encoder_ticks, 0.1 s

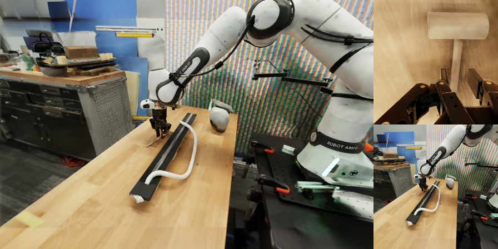R joints -14 55 12 -86 -13 139 -71, 695 -52 -12, -1 1 -100, -96 28 1, 30. Camera 355 576 432, 26 -85 -46, -95 -31 4
1886,2674,2181,1070,1898,3633,1242,30

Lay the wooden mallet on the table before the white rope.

1892,2676,2174,1073,1896,3637,1251,30
